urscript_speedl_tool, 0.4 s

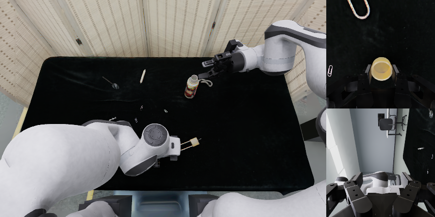R 154 573 408, -96 -1 -29, -1 100 0, 70. L -30 817 128, -2 100 0, -3 -1 -100, 36. Camera 852, -1 92 40, 100 1 0

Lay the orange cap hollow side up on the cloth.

speedl(in_tool([-0.001, 0.000, 0.000, 0.00, 0.00, 0.00]), a=5) # right
rq_move(44) # right
speedl(in_tool([-0.001, 0.000, 0.009, 0.00, -0.01, 0.00]), a=5) # left
rq_move(255) # left
